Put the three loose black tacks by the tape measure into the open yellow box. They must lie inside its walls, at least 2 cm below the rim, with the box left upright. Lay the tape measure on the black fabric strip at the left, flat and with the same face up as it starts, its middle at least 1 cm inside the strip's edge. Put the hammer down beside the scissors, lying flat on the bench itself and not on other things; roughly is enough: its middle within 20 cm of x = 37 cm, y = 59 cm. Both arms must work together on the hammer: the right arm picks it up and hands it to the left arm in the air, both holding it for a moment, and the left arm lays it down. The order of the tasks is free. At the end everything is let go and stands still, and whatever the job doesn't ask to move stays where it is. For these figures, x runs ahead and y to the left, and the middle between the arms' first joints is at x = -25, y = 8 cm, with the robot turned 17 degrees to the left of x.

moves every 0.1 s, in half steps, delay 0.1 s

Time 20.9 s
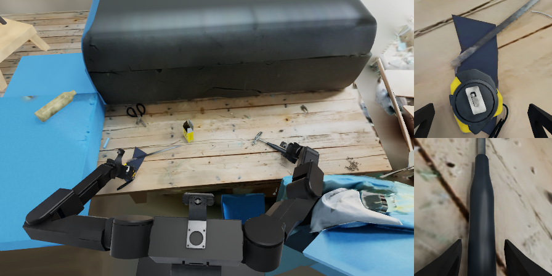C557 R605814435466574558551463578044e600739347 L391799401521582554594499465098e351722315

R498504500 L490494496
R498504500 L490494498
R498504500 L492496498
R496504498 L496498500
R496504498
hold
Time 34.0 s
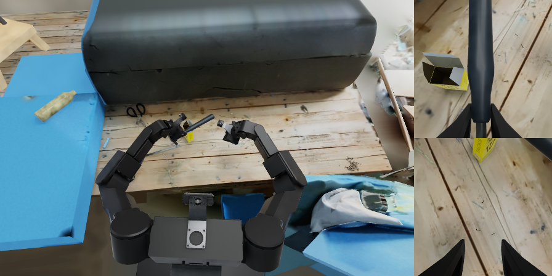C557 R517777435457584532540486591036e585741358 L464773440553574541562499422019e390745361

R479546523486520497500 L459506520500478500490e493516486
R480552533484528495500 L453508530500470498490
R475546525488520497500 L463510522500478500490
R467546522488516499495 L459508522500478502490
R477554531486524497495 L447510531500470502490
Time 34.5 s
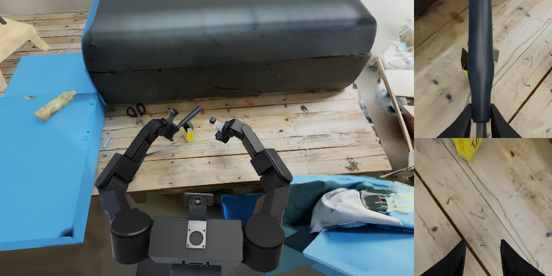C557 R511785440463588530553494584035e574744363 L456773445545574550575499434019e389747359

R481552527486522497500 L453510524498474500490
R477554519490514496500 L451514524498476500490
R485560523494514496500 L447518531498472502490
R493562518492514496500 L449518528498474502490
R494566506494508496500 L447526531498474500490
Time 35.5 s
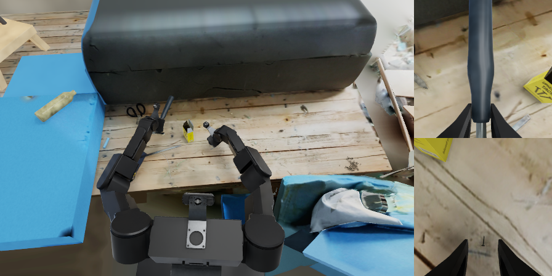C557 R503811448469591527568501573031e554746369 L432781461517573566597500475019e391749359

R506522498 L457570526496482500490e526518507
R504512498 L461572522496486500490e526516507
R504506498 L465580518496488498490
R502504498 L478560507494494502490
R502504498 L478560505494494502490
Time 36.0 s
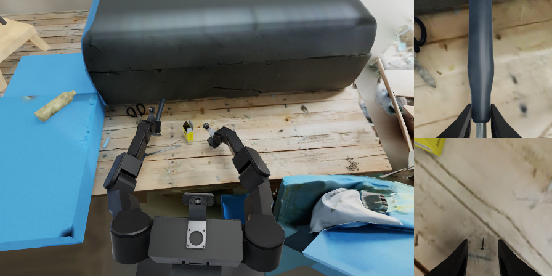C557 R503813447470591527568501573031e553746369 L423795467510573567599499486019e396751361

R502504498 L483558511498494502490
R502504498 L485564511496494502490
L490540506
L492526506
L496520508
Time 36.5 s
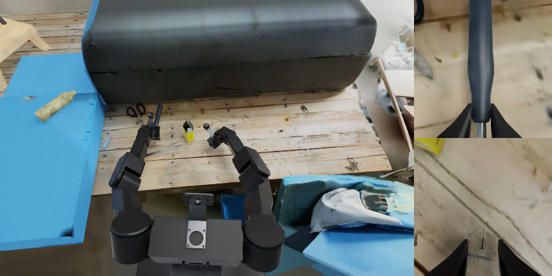C557 R503813447470592527568500573031e553746369 L419808468507574567600499490019e401752363

L500526506
L500526504
L498520504
L498512506500498504490
L500508506
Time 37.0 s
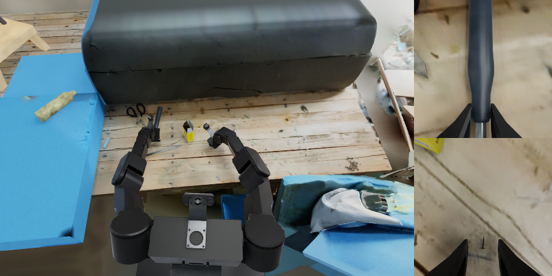C557 R503813447470592527568500573031e553746369 L418814469507574567600498491019e403751364

L506508506
L504510504
L502508504
L502504504
L502500504
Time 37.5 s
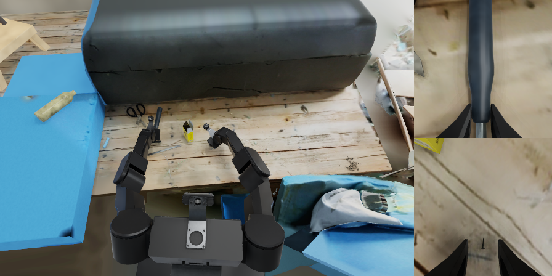C557 R503813447470592527568500573031e553746369 L418816469506574567600498492019e405751365

L504500504
L504500502
L504500502
hold
hold
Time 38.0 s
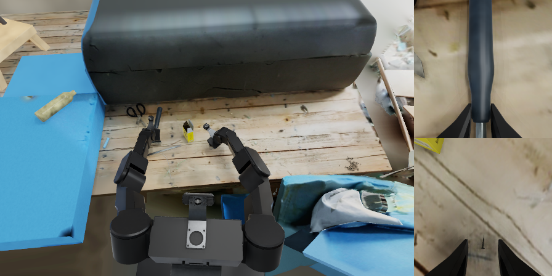C557 R503813447470592527568500573031e553746369 L418816469506574567600499492019e405751366

L504500502
hold
hold
hold
hold
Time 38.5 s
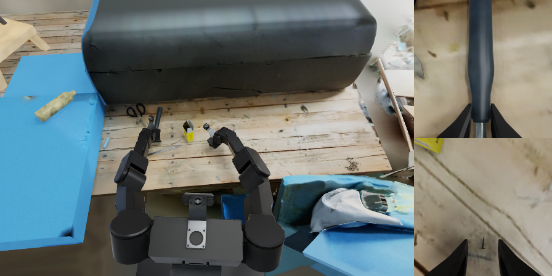C557 R503813447470592527568500573031e553746369 L419816469506574567600500492019e406750366

R504508498 L502500500500500500526
R506514496 L502500500500500500526
R504518496 L500500500498500500522
R504516496 L496504496498500500505
R508514500 L494504496
R502510500 L494506494
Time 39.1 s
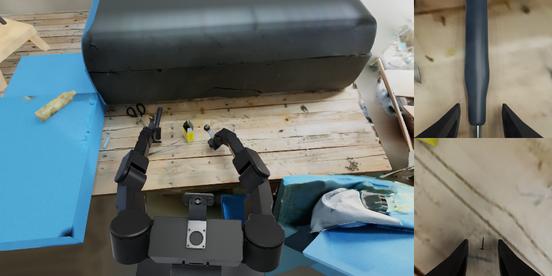C557 R504816447470591527568500573031e553746369 L420815470507574567600499491043e406750367

R500508500498502500495 L494508494
R496504498498500500495 L494506496
R496504498498500500492 L494504496
R494504496498500500492 L496504496
R492504496498500500492 L498504498
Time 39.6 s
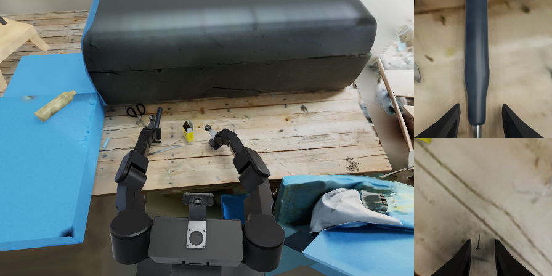C557 R505816447470591528568500573022e553746369 L420815470507574567600499491044e406750367

R490504496498500500492 L500504498
R490504496498498500492 L500504498
R490504494500498502494 L498504498
R490504494500498502495 L500504498
R490506492500498502495 L498504498
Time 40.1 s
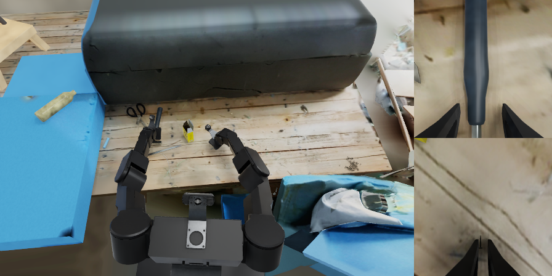C557 R505816448471592527569500572008e552746369 L420815470507574567600499491044e406750367

R494508492498498500495 L498502498
R494508492
R492506492
R490504494
R490494494500498502506
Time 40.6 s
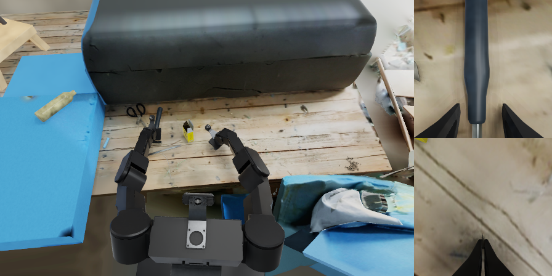C557 R505816448471592527569500573002e552746369 L420815470507574567600499491044e406750366

R490484494
R496488496
R504480504
R512476507
R513470511
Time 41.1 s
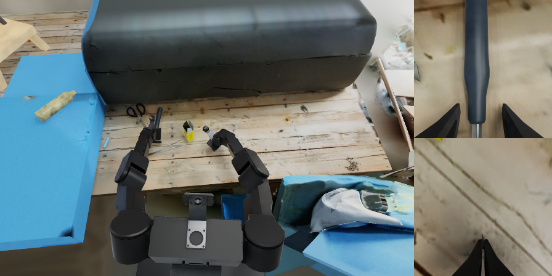C557 R502816445471593524567501574002e552747369 L420815470507574567600499491044e406750366

R515464517504504502500
R521462519504506502500
R525462521506506502500
R529470521506504500500
R531478519504504500500
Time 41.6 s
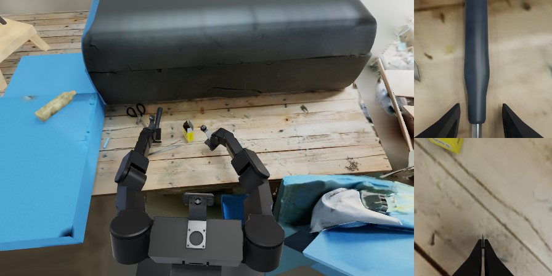C557 R499813444470592524566502575002e553748368 L420815470507574567600499491044e406750366

R531482519504506500500
R531482521504506500500
R531482519504506500500
R531482519504506500500
R525484517
R513486511
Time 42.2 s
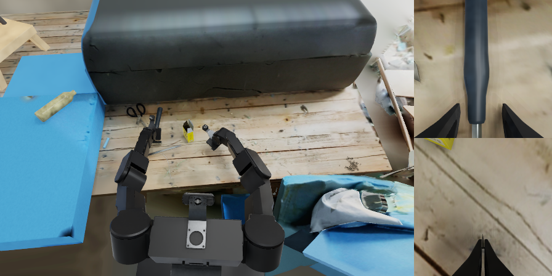C557 R503813445471592525568501574002e555747368 L420815470507574567600499491044e406750366

R500486508
R500490506
R500496502
hold
hold
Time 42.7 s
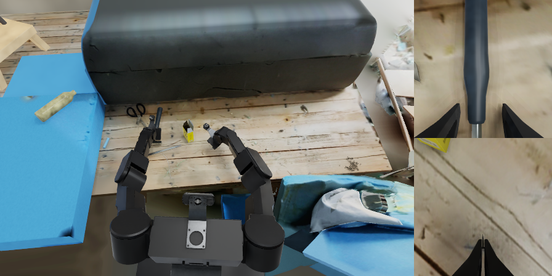C557 R503811446471592526568501574002e556748368 L420815470507574567600499491044e406750366

R500496498500506500500
R500496496500514500500
R491494486500522502500
R489502475498530502500
R482504469498532502500
R481496473500532502500
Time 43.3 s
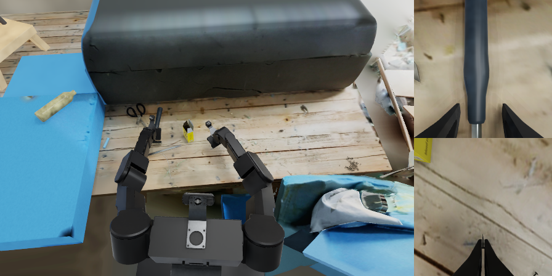C557 R505808445478592531583501556002e557752365 L420815470507574567600499491044e406750366

R479492477502534502500
R475494473502534502500
R472500469500532502500
R458500468500530504500
R457502470500530504500
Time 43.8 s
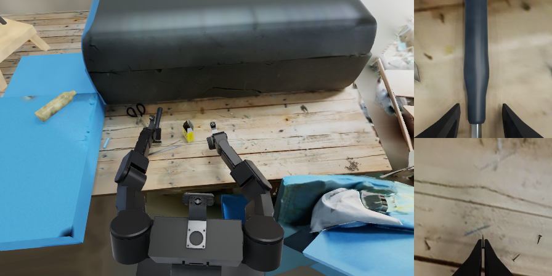C557 R507807441493592538598499520002e555761359 L420815470507574567600499491044e406750366

R463506470500532504500
R468522469500530502500
R468534467498528502500
R473548473496518502500 L500492492
R475554481498508502500 L499482486
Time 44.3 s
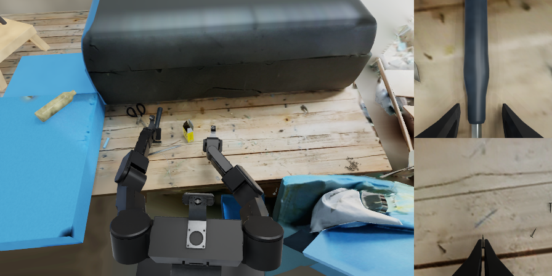C557 R502809436502591541600501493002e548766357 L420815469506575566600500491044e404751365

R489550485496504498500 L497458474
R493544484492502498500 L488440465
R489528488 L495446478506502498500
R486518491 L509440486506504498500
R486512491 L513436477
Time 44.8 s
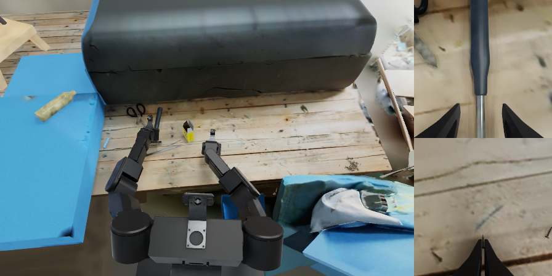C557 R503815435504592540600500490002e545768355 L419807463505575565600501491044e396755358

R486512491e496496504 L521434477506504498500
R486512491498498500516e498494504 L519438475504500498500
R492510492500498496516 L529442471498498500500
R500504498500500498511 L543442472
R502494498 L555458473498504500500
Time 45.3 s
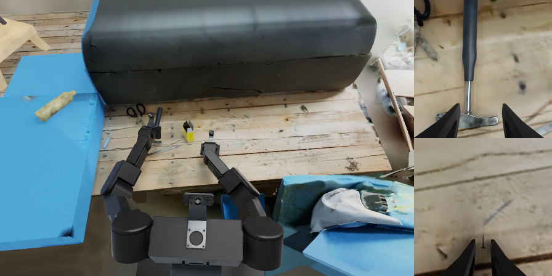C557 R501816434503592539600501491016e544768355 L425794456506577564600499492044e392756354

R500482498 L558480467492502500500
R498470500 L568494465488502501500
R502448502 L580502466488504501500
R514430503506496502500 L591504468490506500500e547524512
R524420509510496502500 L587506468488504499500e549522512
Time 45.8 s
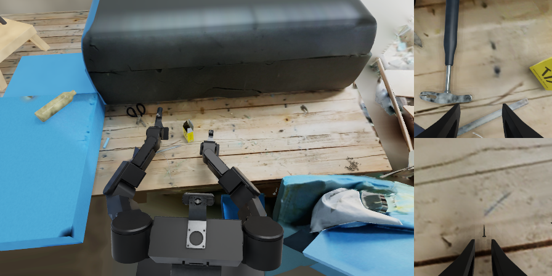C557 R501810432502593536600501491017e547766356 L439789447503583556600502492044e396758356

R518446507508498500500 L559506479492502496500
R524460499508494500500e548482506 L551504486494502500500
R539464488508492502500e566484497 L557506481490500502500
R566456489510492500500 L583506478488502501500
R544468496508496500500 L568498489494504498500
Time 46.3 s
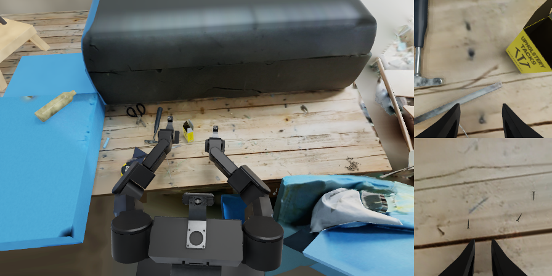C557 R512800432502591541600500494017e558763356 L453793440503589546600500493044e405760358

R534478490506492504500 L558492495496502498496
R541484482506488504500 L558496495492498500500
R569480481510492504500 L572498493488500503500e548476538
R559496483e565488477 L564498497492502500500e536474534
R545496482504494502500e559486479 L556496501494502502500
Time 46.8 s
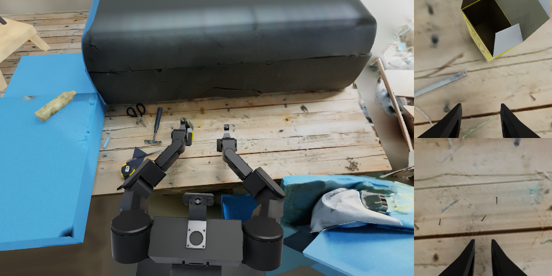C557 R525796430499589546600502498017e573762351 L470793437504592539600499491040e415759364

R547488482506488500500 L554504499490498502500
R561482479508490502500 L570506499488498503500
R553494481504496502500 L562498499494502500500
R547498478504494502500 L556498501494502500495e543470528
R549492480506490504500 L554504501490498502495e547462530
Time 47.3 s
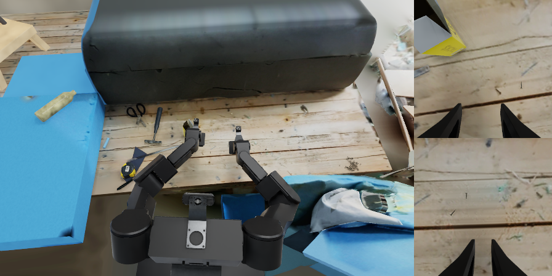C557 R536794428497586550600501505017e585759345 L483794435505595532600497491039e426757368

R567488475506490502500 L560506507490498506494
R559492483 L552500503494500502500
R547492484504496502500 L546516498494500502495
R541490480506490506500 L536532500492498502500e543482510
R567492473506492502500 L538542500490496502500e551478512
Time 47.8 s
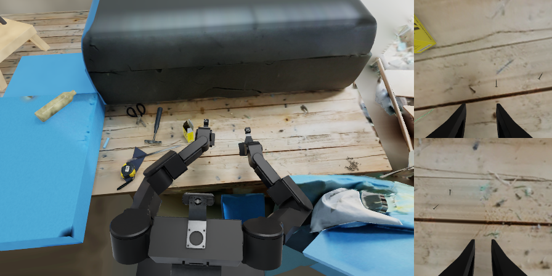C557 R548791425490583555599503515017e597756335 L495799434504597524600498493030e438752372

R591490476506496500500 L530542503
R577486476506492502500 L526548501
R569488477508492502500 L510562498
R565492477506494500500 L500560492494498502500
R557494477504494500500 L501544488494498500500
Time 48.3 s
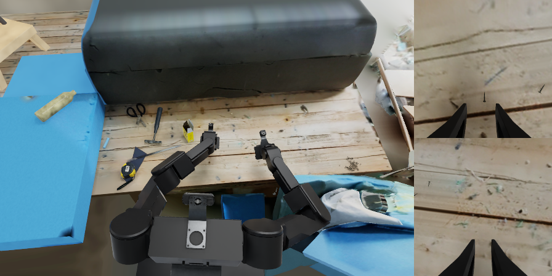C557 R568789421487579560598501521017e609751324 L500810435501597524600501492030e446751372

R545494484 L502522496
R539500486500498502500 L506514498e508492504
R531500488 L506516494e508492504
R529506489500500500500 L498508502
R525504489 L498498506
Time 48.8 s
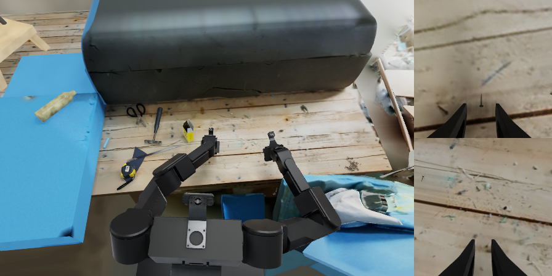C557 R574786419484577562597500525017e614747318 L501815433503598522600499493030e447752371

R521506489 L498496506
R520504491498500502500e507498486 L502494506
R522504491 L502494506
R524504491500502502500 L502494506
R520504491 L502494504
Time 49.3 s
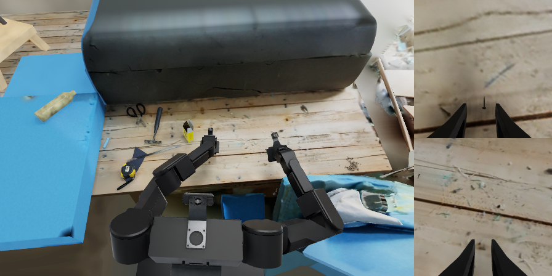C557 R578786419483576563596500527017e615746316 L500815434502597522600499493030e447752372

R516504491 L504496502
R508506494
R504506494
R504506494
R506504494
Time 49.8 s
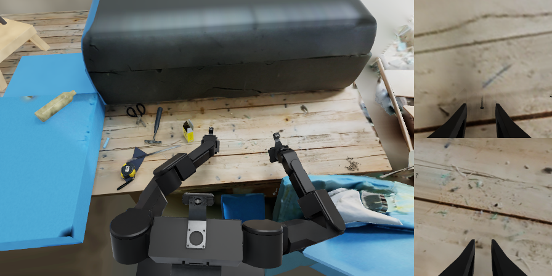C557 R579786418483576562596500526017e616745315 L501814434502597523600499493030e447752372

R502504496
hold
hold
hold
L498506498
L500514494
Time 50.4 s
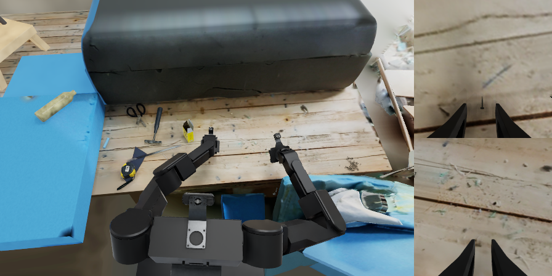C557 R580786418483576562597500526017e616745315 L501814434502597523600499493030e447752372

L498518494
L500520492
L502520490
L501522488
L503520488496500500495
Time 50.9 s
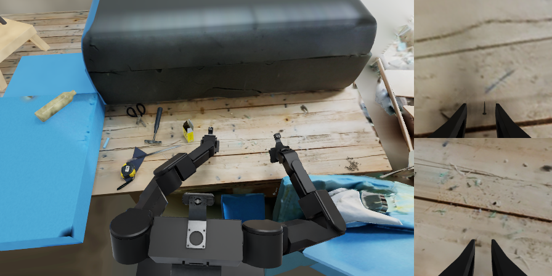C557 R580786418483576562597501526017e616745315 L500815435502597525600500493030e448752372

L501518486494500500495
L501514488496500498492
L502512490498500498492
L502512490496500498492
L499512488496500498492
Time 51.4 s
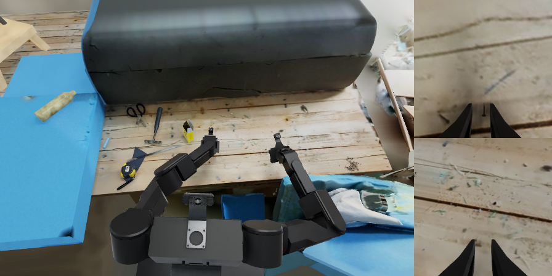C557 R580786418483576562597501526017e616745315 L500816435501597524600500493016e448752371

L500510492498498500493
L498510492498500500495
L498508494498500500495
L496508494498498500495
L496508496
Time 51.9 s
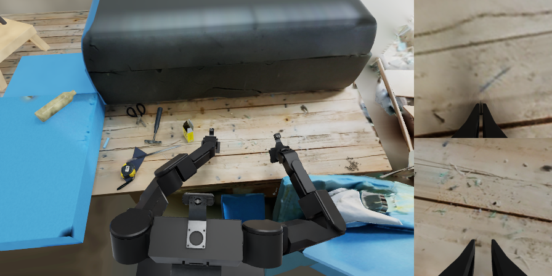C557 R580786418483576562597501526017e616745315 L501816434502597524600500492002e448752371

L496508496
L496508496
L496508496
L496498496498500500506
L496486496
L502468498
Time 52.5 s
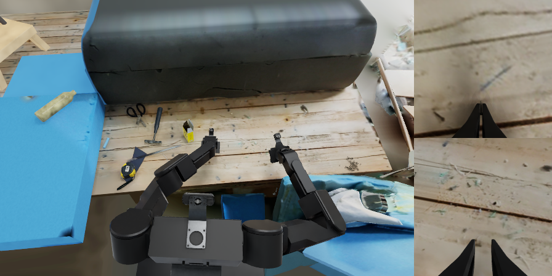C557 R580786418483576562597501526017e616745315 L501816433502598521600499494002e448753371

L502450506
L501452516508502500500
L503458524510504500500
L503466524510502500500e497476514
L501468524508502500500
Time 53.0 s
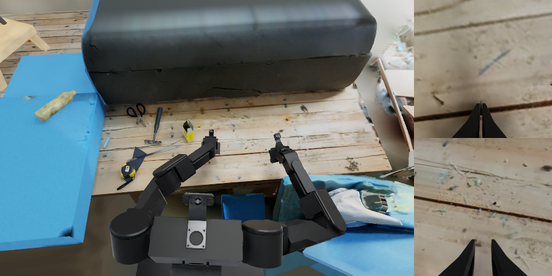C557 R580786418483576562597501526017e616745315 L502815430503598518600499494002e447752371

L499462528510502502500
L499460530510502502500
L503470520506502500500
L500486508
hold
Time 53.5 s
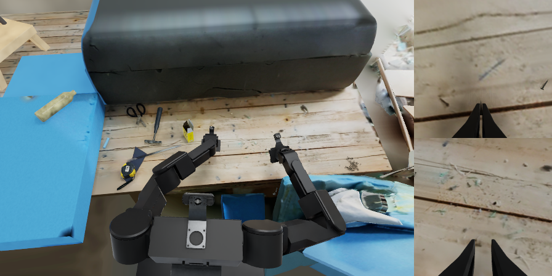C557 R580786418483576562597501526017e616745315 L502811433502598522600499493002e447750373

hold
hold
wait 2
L488488501502506498500
L474480501502512498500
L442460507506522498500
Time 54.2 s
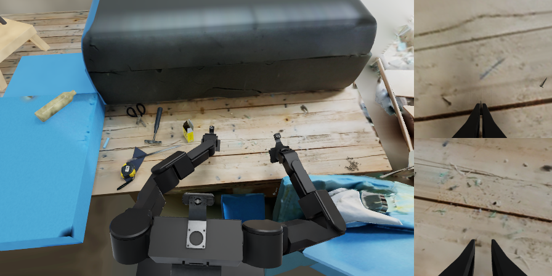C557 R580786418483576562597501526017e616745315 L499809433504597522599499488002e440749373

L422446508508530498500
L417428522510534496500
L421424532510534496500
L436426549510534496500
L443430561510532496500
